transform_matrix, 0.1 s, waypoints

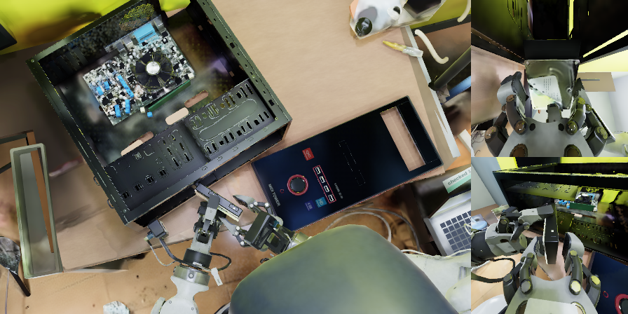R 324 -4 99, 84 53 -10, 53 -85 -1, 48. L 353 15 93, 74 -67 0, -1 0 100, 91. Camera 192 44 1330, 18 -9 -98, -43 -90 0
right matrix: 0.087 0.531 0.843 0.324 0.047 -0.847 0.529 -0.004 0.995 -0.006 -0.099 0.099; gripper: 0.048
left matrix: 0.669 -0.007 0.744 0.353 0.744 -0.001 -0.669 0.015 0.005 1.000 0.004 0.093; gripper: 0.091

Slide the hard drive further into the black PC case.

right matrix: 0.087 0.532 0.842 0.331 0.048 -0.847 0.530 0.000 0.995 -0.006 -0.099 0.099; gripper: 0.047
left matrix: 0.666 -0.005 0.746 0.354 0.745 -0.015 -0.666 0.015 0.014 1.000 -0.006 0.092; gripper: 0.049
